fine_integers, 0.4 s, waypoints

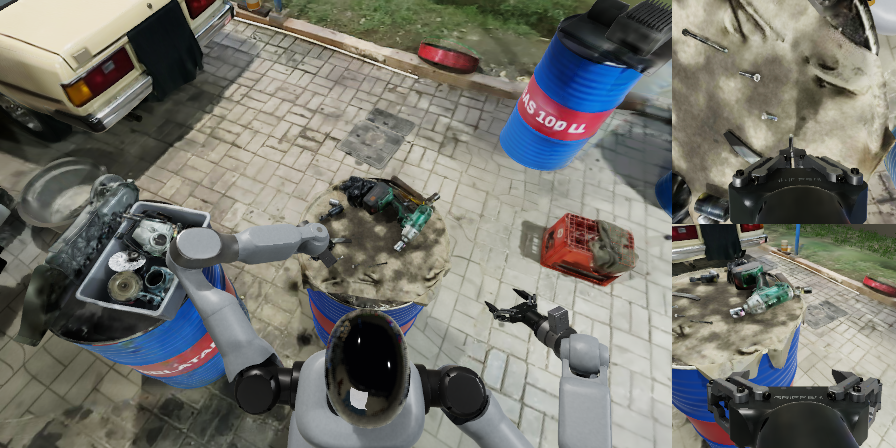R 304 -453 165, 74 31 -60, 40 -92 2, 102. L 501 101 36, 31 -12 -94, -58 76 -29, 4. Camera -112 41 1252, 52 2 -85, 2 -100 -1
30371,-45337,16525,-26044,-5610,-13185,10180,50098,10119,3630,-9613,27003,-3267,449

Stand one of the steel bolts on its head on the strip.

30371,-45337,16525,-26044,-5610,-13185,10180,52662,10491,4257,-17781,25226,-9016,0
